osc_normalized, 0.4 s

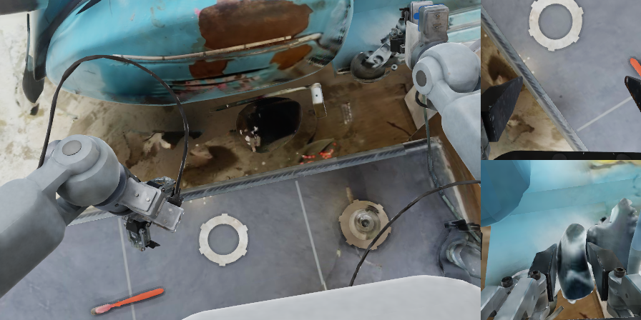R 658 -397 193, 69 -13 -71, -9 -99 9, 29. L 328 130 185, -9 -27 -96, -85 53 -7, 89. Camera 100 29 1191, 31 -5 -95, -15 -99 0

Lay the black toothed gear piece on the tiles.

[-0.102, 0.262, 0.015, -0.029, -0.074, 0.232, 1.00, 0.000, 0.000, 0.000, 0.000, 0.000, 0.000, -0.77]
